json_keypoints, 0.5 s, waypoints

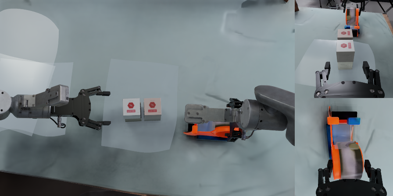R 342 -224 79, 16 9 -98, 98 -13 15, 66. L 388 92 89, -1 -96 -29, -100 1 0, 68. Camera 134 -2 1213, 24 -1 -97, -5 -100 0
{"right": {"points": [322.9, -234.6, 197.1, 299.4, -218.8, 72.8, 384.2, -229.8, 85.4]}, "left": {"points": [389.1, 206.9, 123.7, 343.4, 92.6, 88.9, 431.9, 91.5, 89.0]}}

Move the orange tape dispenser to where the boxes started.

{"right": {"points": [319.1, -234.0, 217.7, 293.2, -218.1, 93.3, 381.0, -229.4, 105.7]}, "left": {"points": [389.1, 207.0, 123.6, 343.1, 92.7, 88.7, 432.1, 91.5, 88.9]}}
